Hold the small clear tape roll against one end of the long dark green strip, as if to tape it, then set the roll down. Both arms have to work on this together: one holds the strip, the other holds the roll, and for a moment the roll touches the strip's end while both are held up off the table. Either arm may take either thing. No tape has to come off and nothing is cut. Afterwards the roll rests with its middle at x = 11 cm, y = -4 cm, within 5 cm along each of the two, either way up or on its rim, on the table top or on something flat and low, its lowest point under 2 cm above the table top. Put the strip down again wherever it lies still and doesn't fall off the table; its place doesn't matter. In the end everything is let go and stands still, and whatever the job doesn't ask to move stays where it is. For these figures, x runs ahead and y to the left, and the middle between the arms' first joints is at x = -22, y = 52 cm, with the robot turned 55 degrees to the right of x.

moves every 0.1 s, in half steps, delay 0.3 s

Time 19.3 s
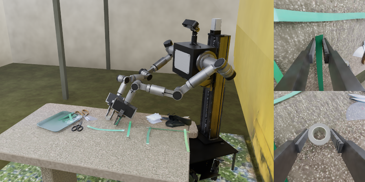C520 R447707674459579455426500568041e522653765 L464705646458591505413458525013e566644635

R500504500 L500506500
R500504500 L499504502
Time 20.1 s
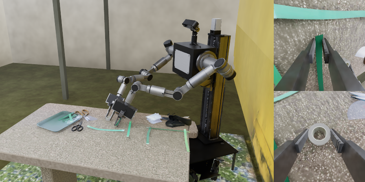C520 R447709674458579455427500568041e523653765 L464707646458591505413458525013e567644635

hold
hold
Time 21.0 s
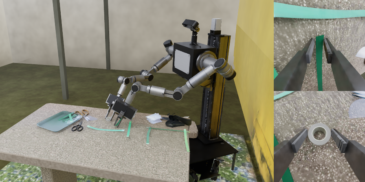C520 R447710674459579455426500568053e524653764 L464708647458591505413458525022e567645635

hold
R503490503 L505490498
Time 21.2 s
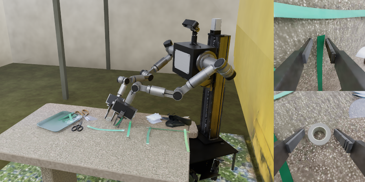C520 R447710674459579455426500568059e524653764 L464708647458591505413458525026e567645635

R506480507 L509478499
R505476508 L511476498
R507476509 L513478499
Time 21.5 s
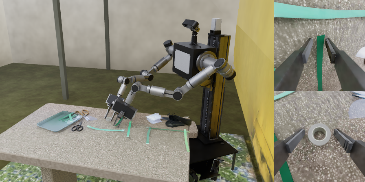C520 R447709674459579455426500568059e524654764 L464708647458591505413458525026e567645635

R505476508 L511476500
R507476509 L511476498
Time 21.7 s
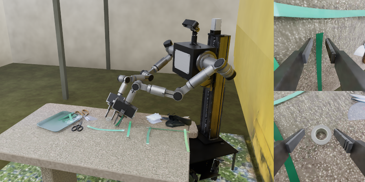C520 R448706674459579454426500567059e525654764 L465705647458590505413458525026e568646635

R508476507 L511476498
R508478507 L513478499
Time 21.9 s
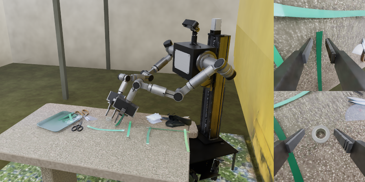C520 R449704675459579454426500567059e525655765 L467702647458590505413458525026e568646636

R505488504 L506488500
Re507500492
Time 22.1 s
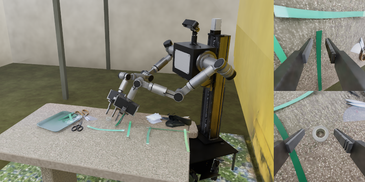C520 R450701676459579454426500567059e525655765 L468700647458590505413458525026e568647636

Re507500492
hold
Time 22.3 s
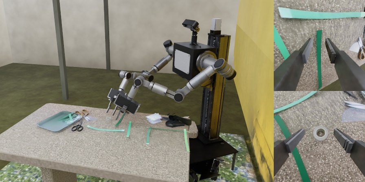C520 R450699677459579454426500567059e525655765 L469698647458590505413458525026e569647636

hold
hold
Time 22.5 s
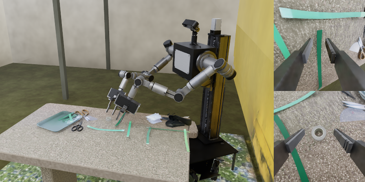C520 R449699678458579455427500568059e525655765 L469698647458590505413458525026e569647636

hold
hold
